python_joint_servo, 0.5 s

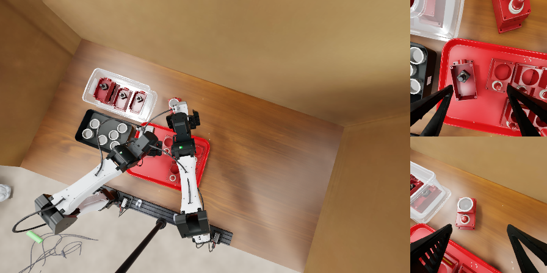R joints 28 121 100 -21 1 -1, 512 34 158, 64 35 -68, 48 -88 -1, 92. L joints -23 94 70 -51 -12 -35, 329 137 116, 30 8 -95, 22 -98 -1, 92. Camera 365 -132 944, 10 4 -99, 34 -94 0
right.servo_j([0.497, 2.112, 1.738, -0.360, 0.017, -0.014])
right.gripper.move(0.092)
left.servo_j([-0.406, 1.643, 1.214, -0.890, -0.212, -0.619])
left.gripper.move(0.092)

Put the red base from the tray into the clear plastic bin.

right.servo_j([0.600, 2.246, 1.858, -0.396, 0.103, 0.067])
right.gripper.move(0.093)
left.servo_j([-0.395, 1.403, 0.912, -0.665, -0.384, -0.702])
left.gripper.move(0.093)
